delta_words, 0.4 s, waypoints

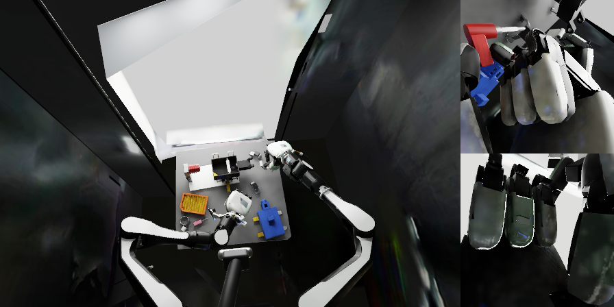R 150 1126 477, -77 62 -15, 10 -11 -99, 12, tips 47 87 67, 52 52 73, 23 78 2, 36 76 -13, 48 75 -28. L 17 1126 281, 40 91 6, 37 -22 90, 12, tips 30 -94 63, 34 -60 68, 9 -85 -1, 27 -83 -16, 40 -82 -29. Camera 1189, -2 90 43, 100 2 0

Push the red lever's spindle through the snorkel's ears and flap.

R left 12 up 4 away 5 ccw 1 tipleft 16 close 12t500500500l500500500 L right 30 up 18 away 27 tipnear 4 ccw 7 tipright 14 close 12t500500500i500500500
